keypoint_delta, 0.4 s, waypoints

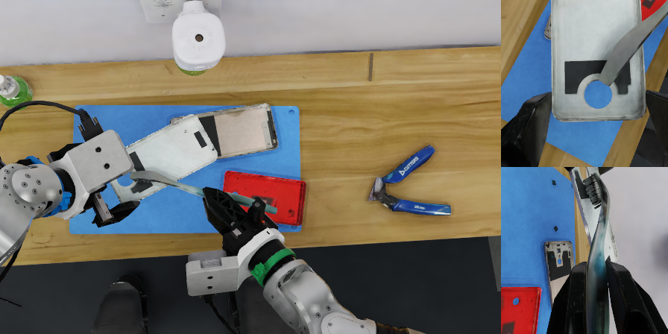R -3 729 89, -61 42 67, 0 -85 53, 14. L -116 745 116, 51 82 25, 48 -2 -88, 69. Camera 864, 6 98 18, 100 -6 0

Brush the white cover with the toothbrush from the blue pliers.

R484491521508501505506526490 L500500500480501536519499464
